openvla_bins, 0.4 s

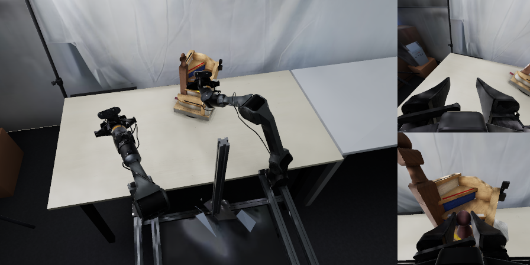R 9 -276 1423, -17 -59 79, 98 -13 12, 30. L -357 -48 1144, -44 -35 83, 88 -37 31, 53. Camera 1146, 0 -63 -78

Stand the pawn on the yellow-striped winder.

128 128 128 128 128 128 44 128 128 128 128 128 128 140
